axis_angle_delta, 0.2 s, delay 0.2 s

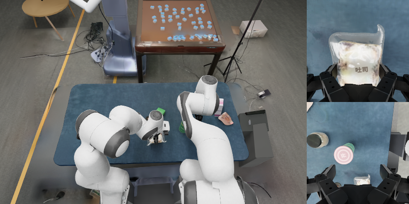R 345 -253 324, 0 0 -100, -100 -1 0, 85. L 313 -15 68, 1 1 -100, -100 -5 -1, 75. Camera -159 11 1263, 54 -1 -84, -2 -100 0

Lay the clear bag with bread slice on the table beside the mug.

right position: 0.0 0.0 0.0; gripper: 8.5
left position: -0.2 0.2 0.9; rotation: 0.02 1.00 -0.07 0.5; gripper: 7.5
